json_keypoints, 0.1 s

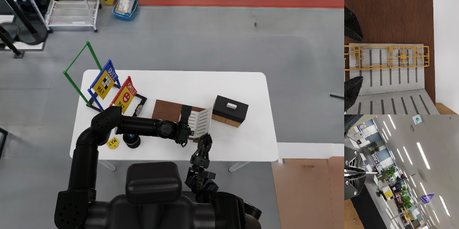R 383 -240 184, 94 -27 18, -16 -87 -47, 3. L 428 -117 107, 34 -7 -94, -20 -98 0, 64. Camera 35 -48 1315, 37 -1 -93, 2 -100 2
{"right": {"points": [269.7, -207.4, 161.8, 384.8, -230.1, 189.2, 381.0, -250.5, 178.3]}, "left": {"points": [387.3, -109.0, 220.1, 419.7, -158.2, 107.5, 436.2, -76.4, 107.4]}}

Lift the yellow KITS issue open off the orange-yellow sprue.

{"right": {"points": [269.6, -207.4, 162.0, 384.5, -231.7, 188.7, 381.3, -249.1, 179.3]}, "left": {"points": [388.9, -108.7, 213.9, 421.0, -158.1, 101.3, 437.4, -75.8, 101.1]}}
